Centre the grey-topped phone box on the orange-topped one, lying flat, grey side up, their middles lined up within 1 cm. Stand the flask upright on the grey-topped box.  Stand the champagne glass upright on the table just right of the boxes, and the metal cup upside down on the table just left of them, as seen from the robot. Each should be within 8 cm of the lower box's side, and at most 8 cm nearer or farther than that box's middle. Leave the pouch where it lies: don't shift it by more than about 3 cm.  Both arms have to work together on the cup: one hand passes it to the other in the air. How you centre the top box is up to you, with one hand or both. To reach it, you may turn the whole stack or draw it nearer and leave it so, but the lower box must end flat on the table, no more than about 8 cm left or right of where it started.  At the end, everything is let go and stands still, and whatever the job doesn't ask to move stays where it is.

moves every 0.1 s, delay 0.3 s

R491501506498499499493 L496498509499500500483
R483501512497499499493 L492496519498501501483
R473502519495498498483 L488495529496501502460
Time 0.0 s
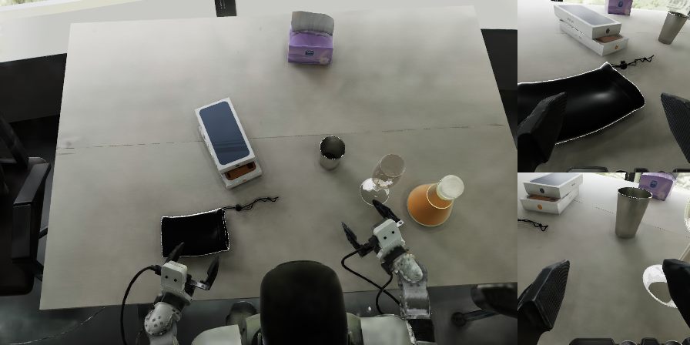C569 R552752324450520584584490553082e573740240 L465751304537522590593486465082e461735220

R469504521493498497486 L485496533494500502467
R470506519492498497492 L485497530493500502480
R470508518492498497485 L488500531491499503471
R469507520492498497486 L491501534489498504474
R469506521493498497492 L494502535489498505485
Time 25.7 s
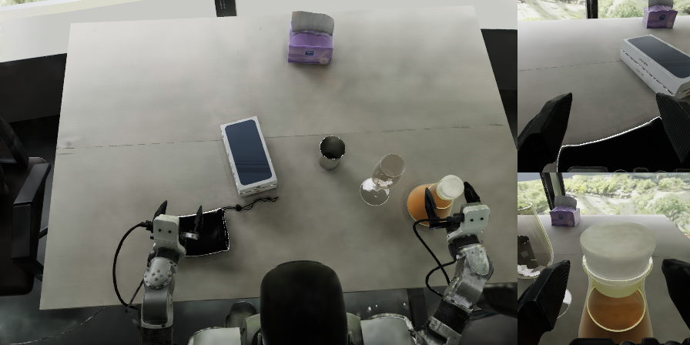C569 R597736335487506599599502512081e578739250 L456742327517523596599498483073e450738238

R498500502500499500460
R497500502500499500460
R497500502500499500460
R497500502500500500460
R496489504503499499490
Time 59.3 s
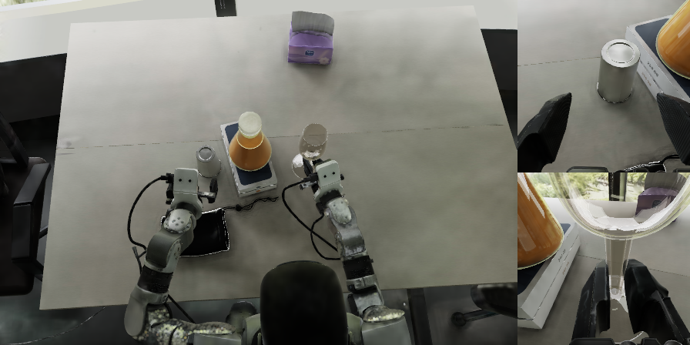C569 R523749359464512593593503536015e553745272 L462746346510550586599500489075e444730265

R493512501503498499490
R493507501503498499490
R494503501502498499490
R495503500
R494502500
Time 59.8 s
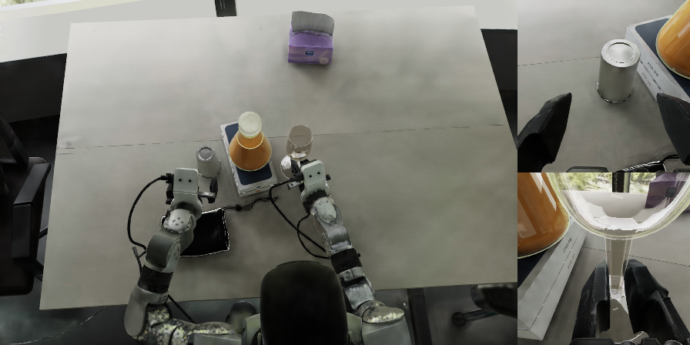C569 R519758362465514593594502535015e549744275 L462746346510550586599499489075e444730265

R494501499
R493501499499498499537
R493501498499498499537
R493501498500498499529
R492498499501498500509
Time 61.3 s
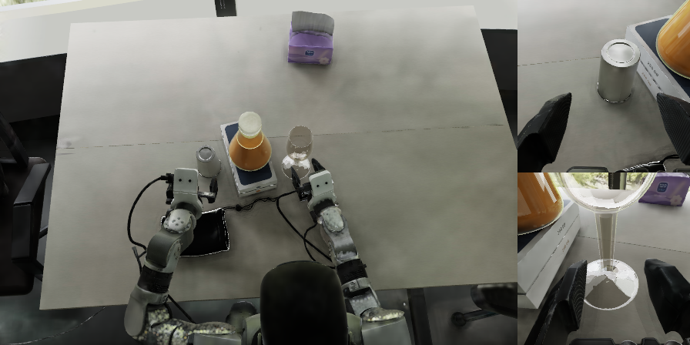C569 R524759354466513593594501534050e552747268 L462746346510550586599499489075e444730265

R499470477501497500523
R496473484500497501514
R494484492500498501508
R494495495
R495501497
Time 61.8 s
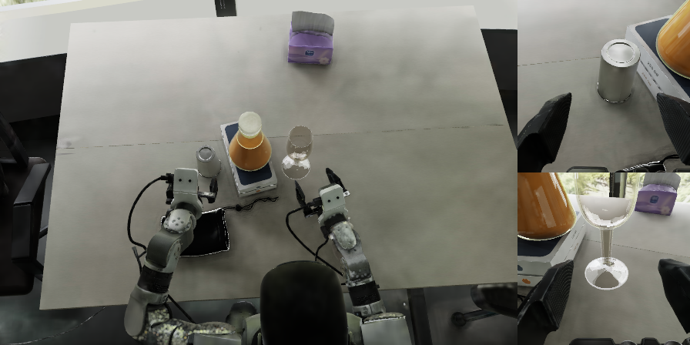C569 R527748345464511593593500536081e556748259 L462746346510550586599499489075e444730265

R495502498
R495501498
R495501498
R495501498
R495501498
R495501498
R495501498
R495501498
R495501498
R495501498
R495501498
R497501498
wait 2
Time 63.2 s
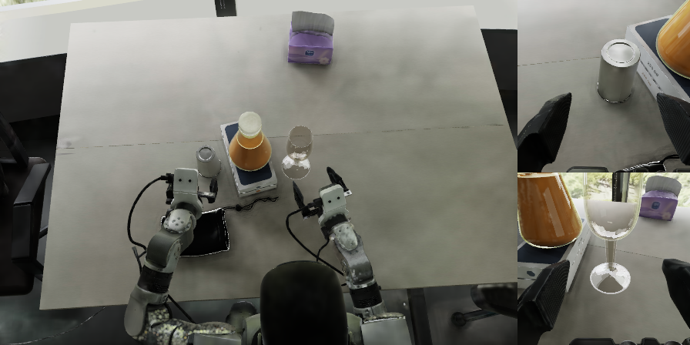C569 R526746344463511592593501537081e556748258 L462746346510550586599499489075e444730265

hold
hold
hold
hold
hold
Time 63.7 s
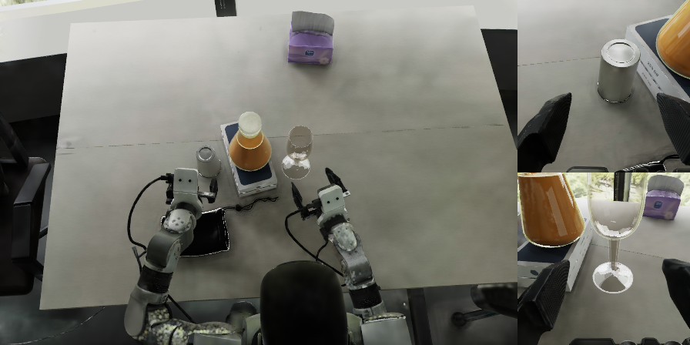C569 R525746344463512592593501537081e556748258 L462746346510550586599499489075e444730265

hold
hold
hold
hold
hold
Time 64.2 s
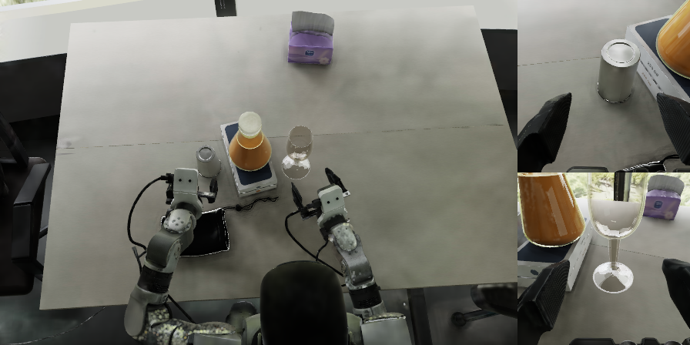C569 R525746344463512592593501537081e556748258 L462746346510550586599499489075e444730265

done
